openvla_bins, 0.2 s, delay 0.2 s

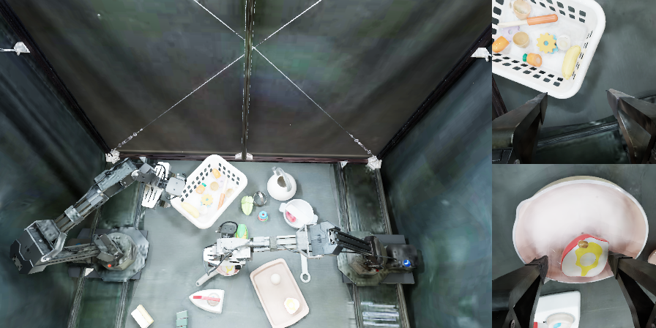R -74 383 1166, 2 52 85, 99 8 -7, 61. L -256 105 1059, 31 42 85, -26 90 -35, 62. Camera 1247, 3 -45 -89

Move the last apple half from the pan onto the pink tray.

128 127 129 128 128 128 255 128 128 128 128 128 128 255
